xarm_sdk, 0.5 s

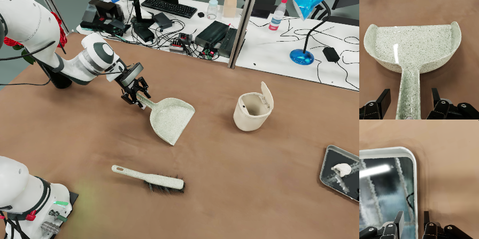R 436 -712 31, 9 35 -93, -23 -90 -36, 32. L 527 358 73, -13 -64 -76, -98 19 0, 58. Camera 21 10 798, 53 18 -83, 32 -95 0
right.set_servo_cartesian([436.1, -712.5, 30.7, -158.8, 0.1, -14.2])
right.set_gripper_position(324)
left.set_servo_cartesian([526.8, 358.3, 72.7, 179.8, -40.7, -100.8])
left.set_gripper_position(581)

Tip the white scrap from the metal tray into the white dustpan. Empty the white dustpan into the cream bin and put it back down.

right.set_servo_cartesian([439.6, -716.0, 21.2, -159.4, -0.1, -14.3])
right.set_gripper_position(323)
left.set_servo_cartesian([526.6, 358.6, 70.7, 180.2, -40.1, -100.9])
left.set_gripper_position(587)
